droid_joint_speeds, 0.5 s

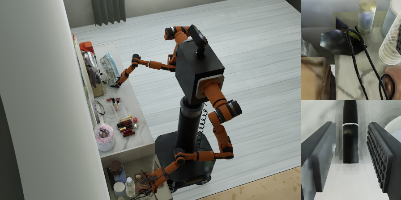R joints 96 -76 -70 -93 2 72 3, 423 -575 49, 44 -32 -84, -40 -91 14, 27. L joints -67 -89 105 -116 20 48 -19, 464 401 64, 73 3 -68, 1 -100 -3, 72. Torso joints 52. Base. Camera 650 1169 1839, -19 -63 -76, -96 29 0

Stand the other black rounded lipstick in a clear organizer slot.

[0.04, 0.00, -0.01, 0.16, 0.00, -0.12, 0.00, 0.59, 0.00, 0.00, 0.00, 0.00, 0.00, 0.00, 0.00, 0.01, 0.000, 0.000, 0.000, 0.000]
